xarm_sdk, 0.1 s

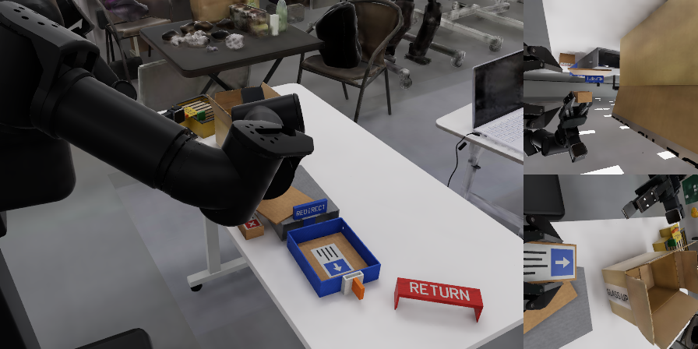R 415 17 137, 12 63 -77, 98 -19 0, 46. L 328 220 107, 53 -85 0, 1 0 100, 38. Camera 39 -869 761, 34 75 -56, 91 -42 0
right.set_servo_cartesian([415.3, 17.4, 136.5, -179.9, -40.0, 78.7])
right.set_gripper_position(365)
left.set_servo_cartesian([328.3, 220.2, 106.7, 89.9, 0.4, 31.7])
left.set_gripper_position(301)

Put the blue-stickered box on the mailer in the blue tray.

right.set_servo_cartesian([423.4, -2.9, 137.0, -180.4, -40.0, 79.7])
right.set_gripper_position(223)
left.set_servo_cartesian([328.5, 220.4, 106.6, 90.0, 0.3, 31.8])
left.set_gripper_position(292)
